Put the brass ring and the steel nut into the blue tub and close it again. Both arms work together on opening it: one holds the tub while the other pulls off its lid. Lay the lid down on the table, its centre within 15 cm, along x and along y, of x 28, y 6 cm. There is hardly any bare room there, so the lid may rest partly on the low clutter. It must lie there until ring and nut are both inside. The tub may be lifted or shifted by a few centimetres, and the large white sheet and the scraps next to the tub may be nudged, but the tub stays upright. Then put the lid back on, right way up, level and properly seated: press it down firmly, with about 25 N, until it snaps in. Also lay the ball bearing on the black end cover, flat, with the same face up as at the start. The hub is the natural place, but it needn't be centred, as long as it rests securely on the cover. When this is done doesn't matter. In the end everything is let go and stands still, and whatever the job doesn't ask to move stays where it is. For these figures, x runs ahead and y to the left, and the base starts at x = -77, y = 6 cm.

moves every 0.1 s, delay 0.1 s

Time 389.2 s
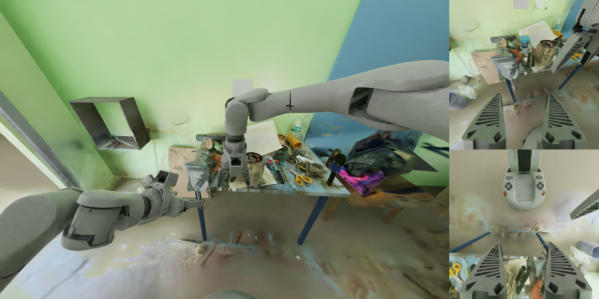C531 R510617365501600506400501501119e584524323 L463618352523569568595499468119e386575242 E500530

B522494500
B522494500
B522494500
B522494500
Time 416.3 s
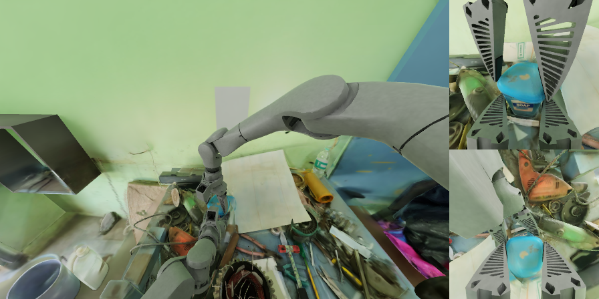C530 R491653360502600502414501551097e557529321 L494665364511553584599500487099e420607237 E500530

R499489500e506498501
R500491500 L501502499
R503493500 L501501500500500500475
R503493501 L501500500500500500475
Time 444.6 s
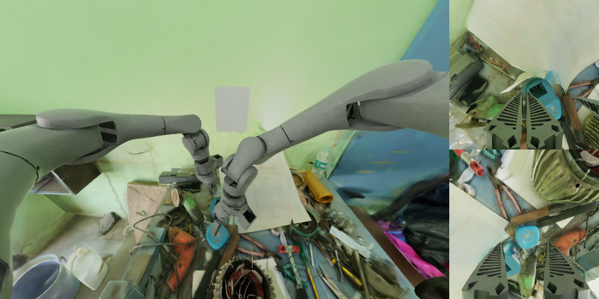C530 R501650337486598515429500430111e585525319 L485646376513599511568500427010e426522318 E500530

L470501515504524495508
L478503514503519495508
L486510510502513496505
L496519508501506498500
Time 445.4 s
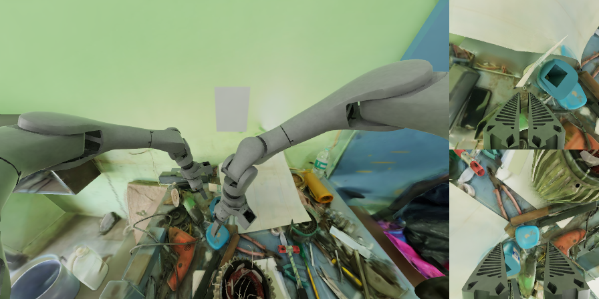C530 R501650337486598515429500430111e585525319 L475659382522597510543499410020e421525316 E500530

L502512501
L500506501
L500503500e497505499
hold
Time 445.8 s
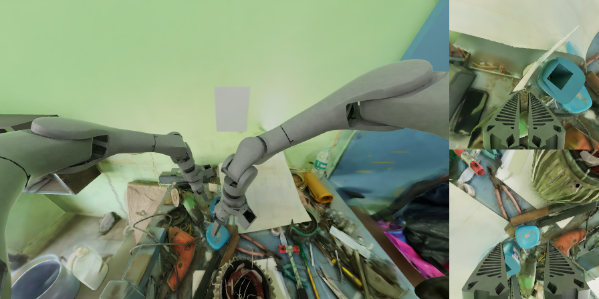C530 R501650337486598515429500430111e585525319 L476662383522597510543500410020e423528318 E500530

L497502497
L497502497
L498501498
hold
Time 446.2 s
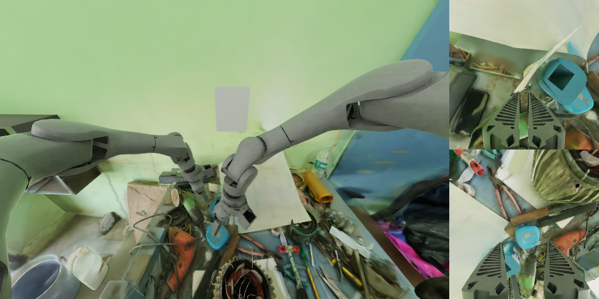C530 R501650337486598515429500430111e585525319 L476663383522597510543500410020e423529317 E500530

hold
hold
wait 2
L501503500
L502507501
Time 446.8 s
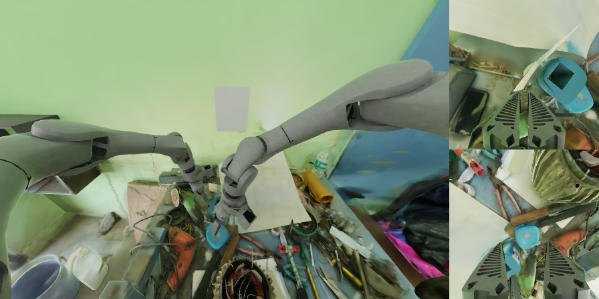C530 R501650337486598515429500430111e585525319 L476663382522597510543500410020e423529317 E500530

L504516502
L508523503
L509524503
L508522503
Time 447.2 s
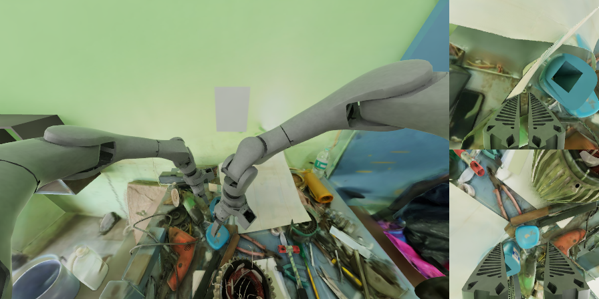C530 R501650337486598515429500430111e585525319 L477669383522597509543499410020e425533319 E500530

L506517503
L505514503
L504509504
L504506503
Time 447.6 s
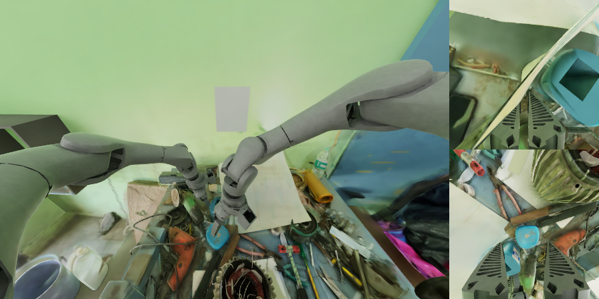C530 R501650337486598515429500430111e585525319 L478676383522597509543499410020e428537320 E500530

L503503502
L503502502
L502502503
L502502504
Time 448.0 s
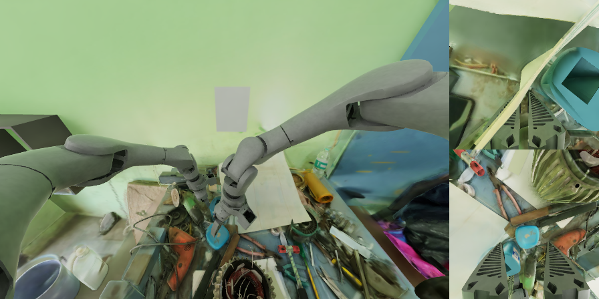C530 R501650337486598515429500430111e585525319 L479678383522597509543499410020e430538320 E500530

L502501503501501500487
L502501503501501500487
L502500502501500500495
hold
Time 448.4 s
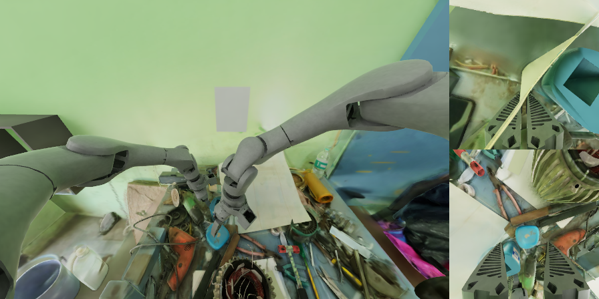C530 R501650337486598515429500430111e585525319 L479678384522597510542499409011e430539320 E500530

hold
hold
hold
hold
hold
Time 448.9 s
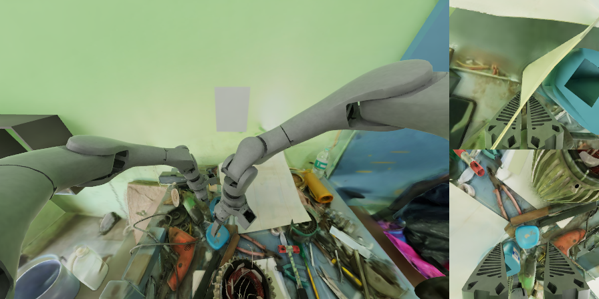C530 R501650337486598515429500430111e585525319 L479678384522597510542500409011e430539320 E500530

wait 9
L499499499
L499497499
L497491499
L495485501
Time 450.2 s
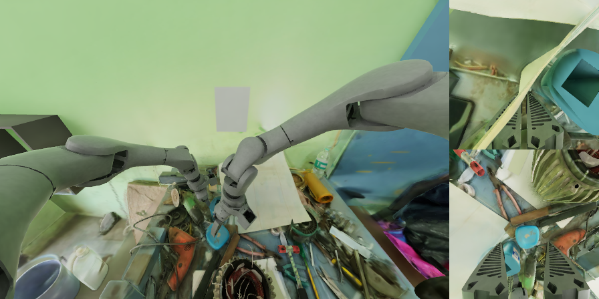C530 R501650337486598515429500430111e585525319 L480677383522597510542500409011e429538320 E500530

L492473501
L489463500
L487456500
L487453499
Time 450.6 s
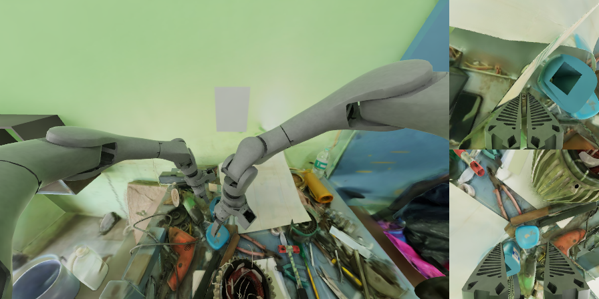C530 R501650337486598515429500430111e585525319 L477667382522597510542500409011e424531318 E500530

L491454497
L494457497e482480488
L502463495500495501500e489487492
L505472491498490502500
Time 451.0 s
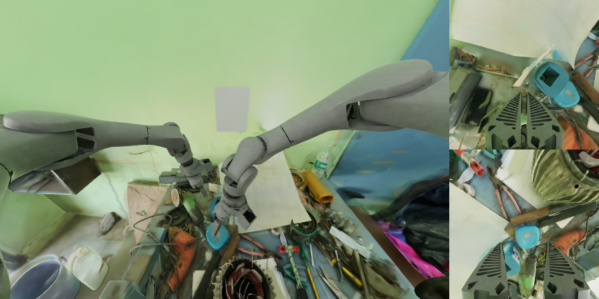C530 R501650337486598515429500430111e585525319 L476650380522597510544500410011e418523315 E500530

L515481487497483504500
L523486487497477506500
L529496481495475507500
L534500478494473507500e542493517
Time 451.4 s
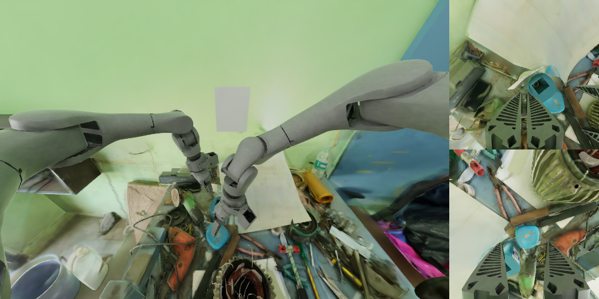C530 R501650337486598515429500430111e585525319 L483642376516598512563499423011e421522316 E500530

L535502481495473507500e546487516
L534501489497473507500e547484514
L522508497499480506500e536492510
L509516503500490504500e523501507
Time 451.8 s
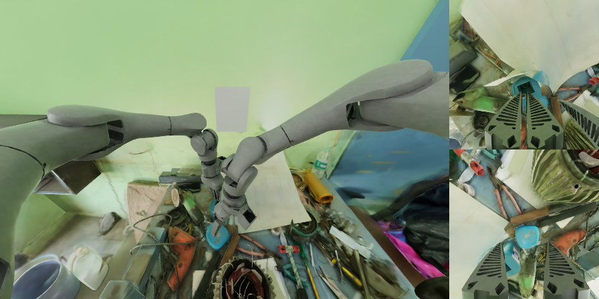C530 R501650337486598515429500430111e585525319 L494645368508599508582498443011e432522320 E500530

L503514505
L501510504
L500506502
L500503502
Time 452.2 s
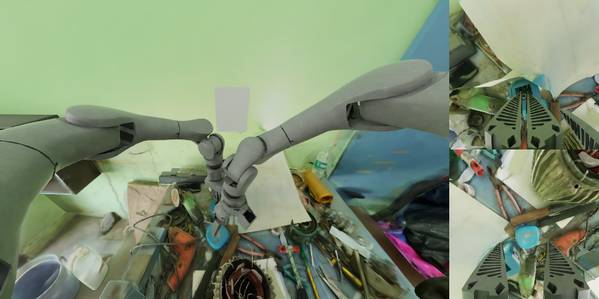C530 R501650337486598515429500430111e585525319 L495650368505600508585500447011e437522321 E500530

L500501503
L500500503
L500500502
L499500502
L499500502
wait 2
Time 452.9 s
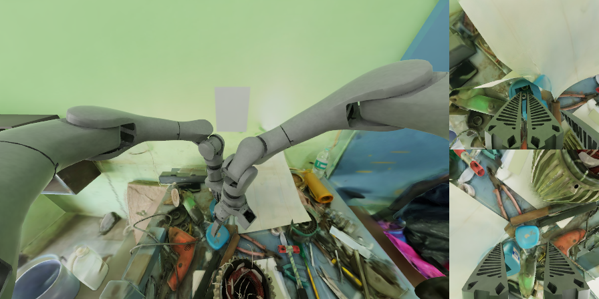C530 R501650337486598515429500430111e585525319 L495650369505600508585500447011e437523322 E500530

L500502501
L500503501
L500508500
L500511500
L501512499
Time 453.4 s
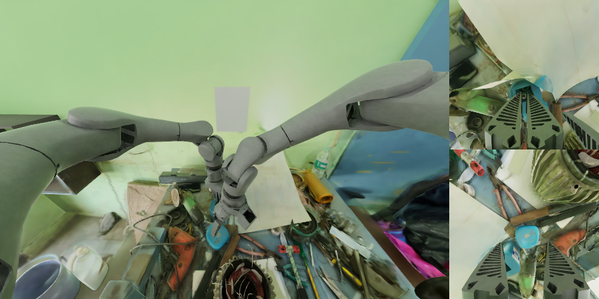C530 R501650337486598515429500430111e585525319 L495652369505599509585500447011e437524322 E500530

L501512499
L501508499501500500508
L501504499500500500508
L499501500500500500506
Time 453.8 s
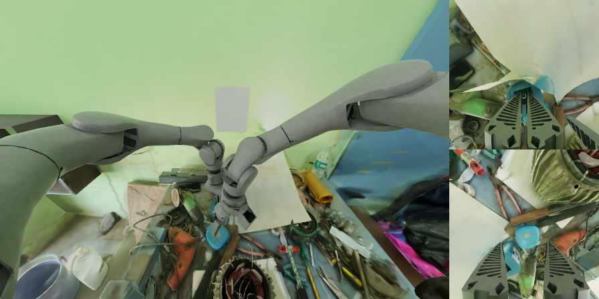C530 R501650337486598515429500430111e585525319 L496655369506599509585500447014e438526322 E500530

hold
hold
hold
L500496499
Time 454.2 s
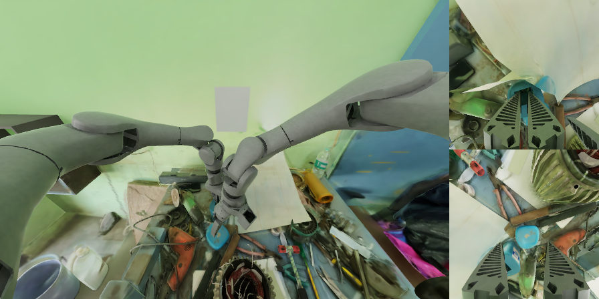C530 R501650337486598515429500430111e585525319 L495655369506599509585500447017e437526322 E500530

L500491499
L500479500
L499470501
L490468498501497500505
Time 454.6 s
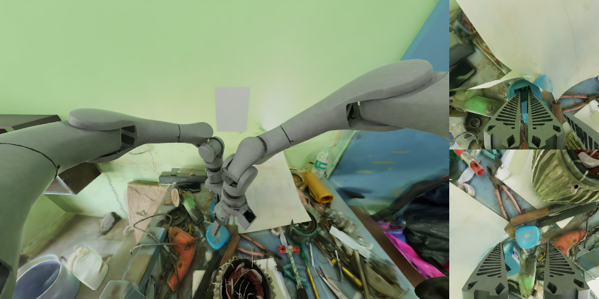C530 R501650337486598515429500430111e585525319 L496651369506599508585500447017e436523321 E500530

L480471493500495501505
L463481486500488501514e467474484
L451488480500483500512e457475478
R499500500 L445487479501481500517
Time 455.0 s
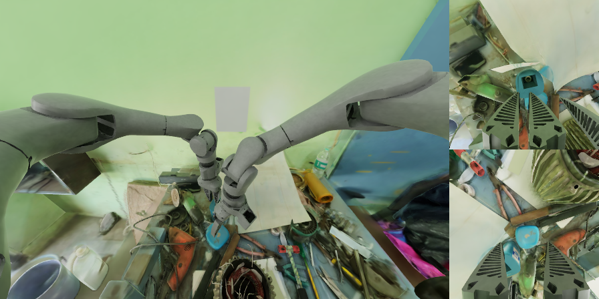C530 R501650337486598515429500430111e584525319 L485643362504600507590500456027e427516317 E500530

R498500501 L444487479501480500512
R491503503497500497500 L444491476500480500518
R485505505493500493500 L444493475499480500513e456490461
R481508506491499491500 L452500479499482499515e467492466
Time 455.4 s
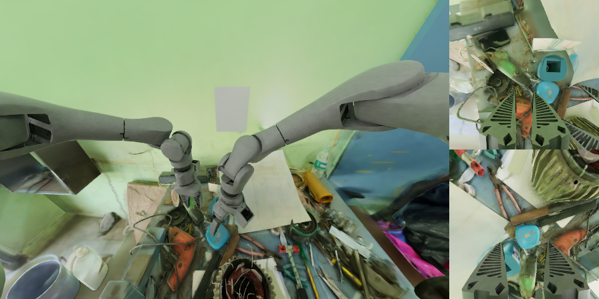C530 R499650338489599512428501431111e580526320 L463641352501600507598501481047e408512305 E500530

R481510505491498491500 L462502488501484499510
R486516502494498495500 L478515495501491499506
R490520500497499498500 L486528499501497500500
R496521498 L495532499e508505511
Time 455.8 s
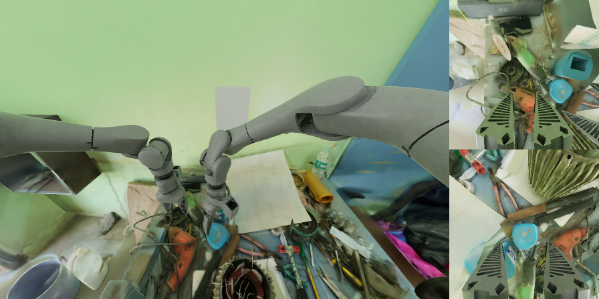C530 R493655341498600503429500430111e563531322 L450645347500600507600500497058e399512297 E500530

R500520498 L498530499e512502514
R500515498 L501514506
R499510500 L501507504
R499505501 L500504501
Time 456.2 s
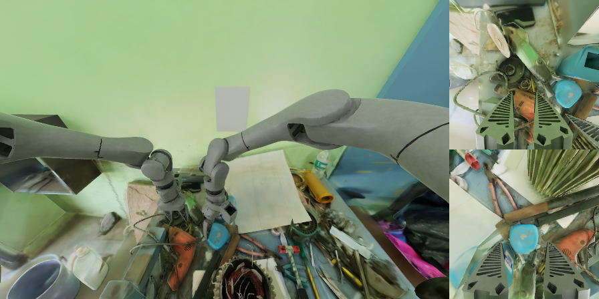C530 R493661340498600501429500429111e561536321 L449655347501600507600500498058e401514300 E500530

R500502501 L499502501e505496503
Le504496503
L501497505
L501498504
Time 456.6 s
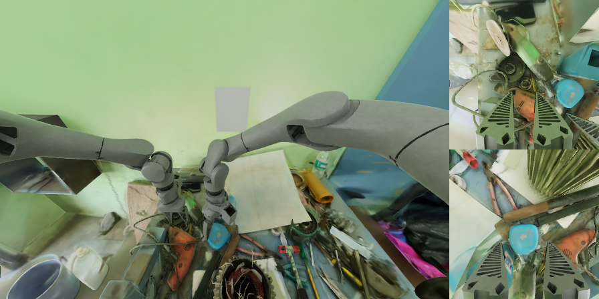C530 R493662340498600501429500429111e560537321 L449656346500600506600500498058e402513301 E500530

L501498503
hold
hold
hold
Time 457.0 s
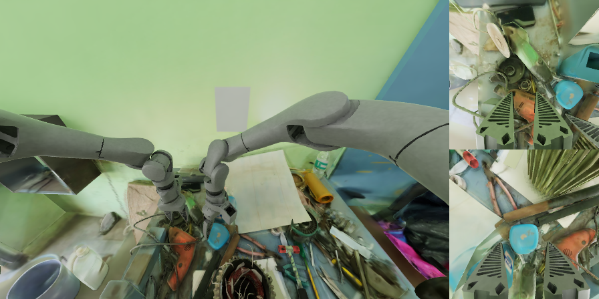C530 R493662340498600502429500429111e560537321 L449655347500600507600500498058e403513301 E500530

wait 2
R500503500 L500505500
R500506500501500500500 L500509501500499500500
R500513500502500501500 L500520502500497500500
R500518500502499501500 L500529504500497500500e513511515
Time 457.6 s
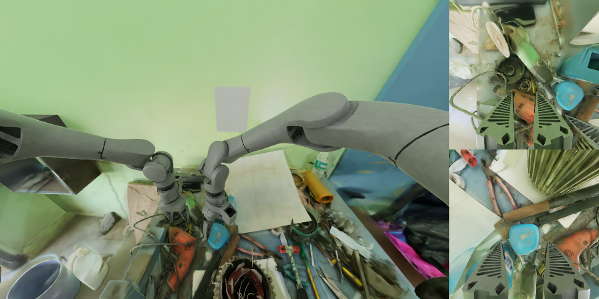C530 R493664340498600503429500429111e561538321 L449658348500600507600500499058e404514302 E500530

R500521499502499500500 L500533503500497501500e515514517
R499521498502500501500 L500531504500498501500
R499518499 L501527502
R501516499 L500524499
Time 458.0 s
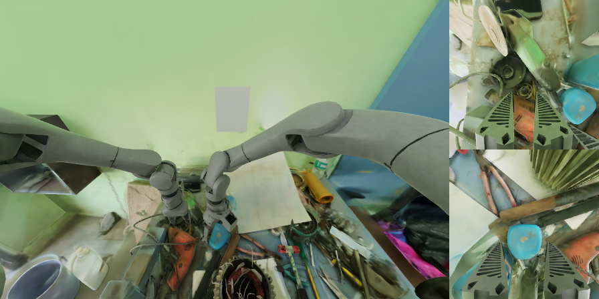C530 R493671341497600506430502429111e561542321 L449669350500600508600500504058e408519307 E500530

R500512499 L501516498
R499509499 L501511498
R499506500 L501507498
R500504501 L500506498
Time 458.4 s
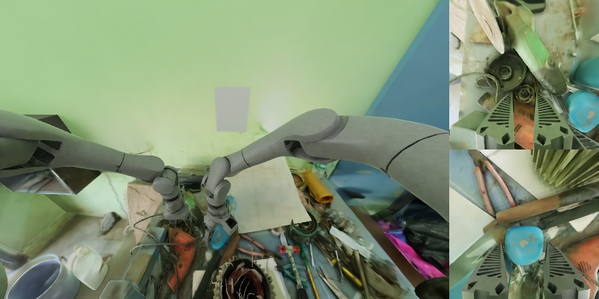C530 R493676340497600506430502429111e561545321 L449674350499600507600500504058e410522309 E500530

R500503501 L501505499
R500503500 L501505499
R499502500500500500464 L501503498500500500475
R499501500500500500464 L500502498500500500475
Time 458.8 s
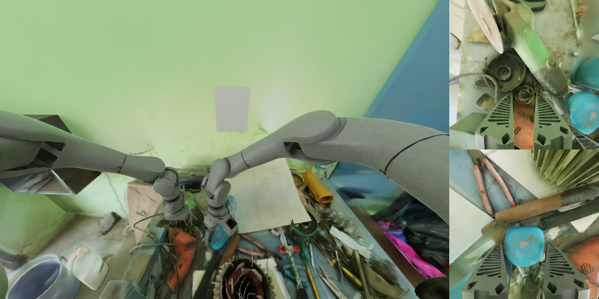C530 R493677340497600506430502429105e561546320 L449675350500600507600500504053e411523310 E500530

R500501501500500500478 L499502498500500500487
R500500501500500499478 L498502498499500500487
R500500501500500499478 L498502498499501500487
L499502498
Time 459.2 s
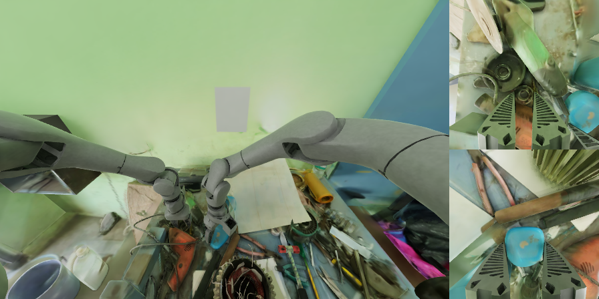C530 R489674340497600506430502429098e558543320 L447672350500600507600500505047e408520309 E500530

R501501499 L499502497
R501500499 L499502497
L499502498
L499502498
L499502497
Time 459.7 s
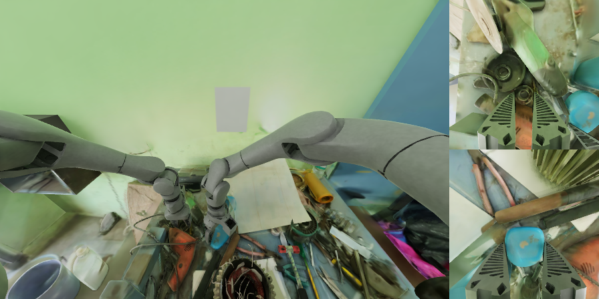C530 R490674340497600506430502429098e557543320 L447672350500600507600500504047e408520309 E500530

L499502497
L499502498
L499502498
L499502497
L499502498
L499502498
L499502497
L499502497
L499502498
L499502498
L499502497
L499502498
L499502498
L499502497
L499502497
L499502498500500500514
L499502498500500500506
L499502498
L499501498
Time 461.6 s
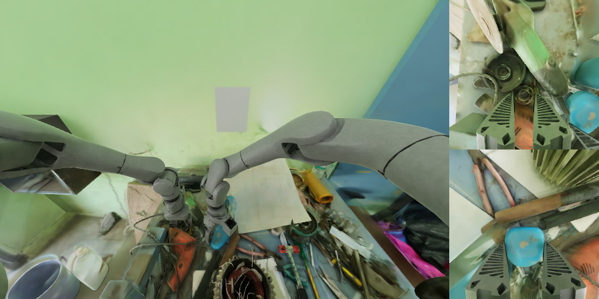C530 R490674340497600506430502428098e557543320 L447672350500600507600500504053e408520309 E500530

L499501498
L500501498
L500501498
L500502499
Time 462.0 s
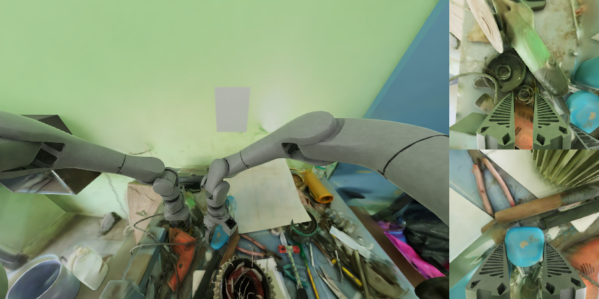C530 R490674340497600506430502428098e557543320 L446672350500600507600500504053e408520309 E500530

L499502499
L499502499
L499502499
L499502499
L499502499
L499502499
L499502499
L499502499
L499502499500500501489
L499502499500500501489
L499502499500500500494
L498502498499500500494
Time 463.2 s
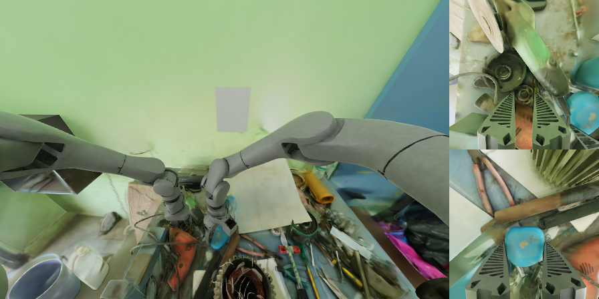C530 R490674340497600506430502429098e557543320 L447673350500600508600499504048e408520309 E500530

L498502498499500501494
L499502498499500501504
L499502498
L500502499
